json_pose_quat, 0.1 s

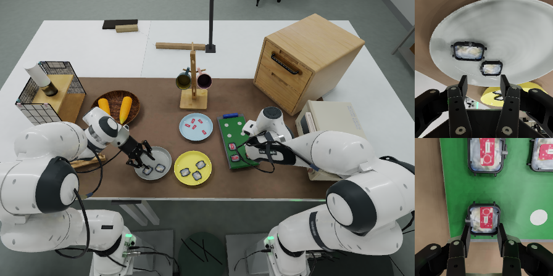R 376 -263 41, 0 0 -100, 98 18 0, 37. L 322 244 55, -28 -58 -76, 90 -43 0, 49. Camera -156 -12 1037, 53 -2 -85, -1 -100 2
{"right": {"position": [0.376, -0.263, 0.041], "rotation": [0.001, 0.641, 0.767, 0.001], "gripper": 0.037}, "left": {"position": [0.322, 0.244, 0.055], "rotation": [0.183, 0.795, 0.501, -0.291], "gripper": 0.049}}

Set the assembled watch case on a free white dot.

{"right": {"rotation": [0.001, 0.642, 0.767, 0.001], "gripper": 0.050}, "left": {"gripper": 0.048}}
